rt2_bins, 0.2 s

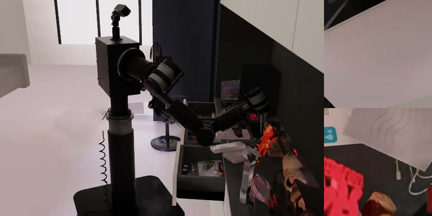R 500 -468 114, 29 -32 -90, -70 -71 3, 60, tips -107 -48 142, -135 -142 131, -101 -151 131, -68 -159 128. L 484 415 -83, 91 29 -30, 29 -96 -4, 114, tips -112 41 144, -161 174 130, -135 196 130, -109 215 121. Base. Camera -485 -1761 821, 36 87 -34, 92 -39 0

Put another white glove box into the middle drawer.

0 126 132 129 126 127 129 124 128 128 128 128 128 128 128 128 128 128 128 128 128 128 128 128 128 128 0 128 128 128 128 128 128 128 128 128 128 128 128 128 128 128
